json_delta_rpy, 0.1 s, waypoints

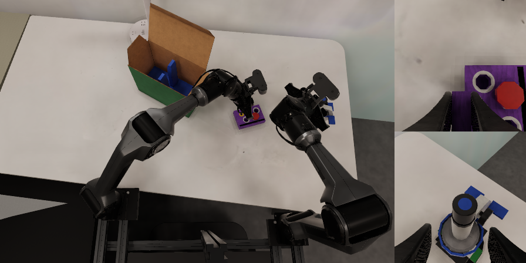R 350 -314 208, 48 -59 -64, -78 -63 0, 51. L 404 -142 76, 21 -50 -84, -92 -39 0, 16. Camera -23 2 878, 34 4 -94, 12 -99 0

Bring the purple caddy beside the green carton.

{"right": {"position": {"x": 0.0, "y": 0.2, "z": 0.0}, "rotation": {"roll": 0.5, "pitch": -0.2, "yaw": 0.4}, "grip": 0.52}, "left": {"position": {"x": 6.8, "y": -6.4, "z": 4.7}, "rotation": {"roll": -0.3, "pitch": -0.4, "yaw": -0.2}, "grip": 0.00}}
